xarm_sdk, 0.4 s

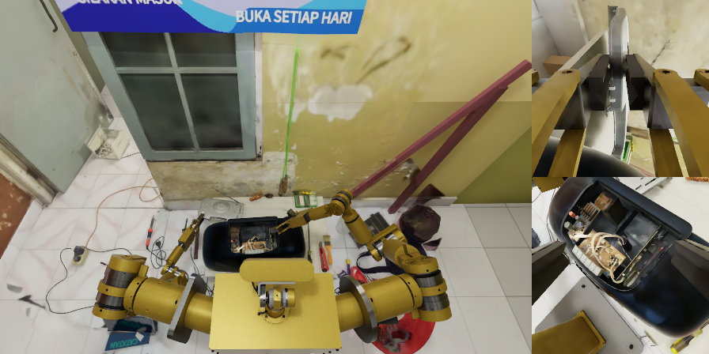R 403 -42 514, 18 57 -80, 69 -65 -31, 91. L 570 386 261, 90 -31 -32, 30 -10 95, 14. Camera -183 32 1787, 56 -1 -83, -1 -100 1
right.set_servo_cartesian([403.1, -41.8, 513.9, -159.0, -30.8, 35.5])
right.set_gripper_position(850)
left.set_servo_cartesian([569.7, 386.3, 261.3, 108.5, 0.0, 71.1])
left.set_gripper_position(131)

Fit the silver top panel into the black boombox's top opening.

right.set_servo_cartesian([403.1, -41.9, 513.7, -159.2, -30.8, 35.6])
left.set_servo_cartesian([567.0, 385.1, 285.6, 104.9, -0.1, 72.8])
left.set_gripper_position(0)
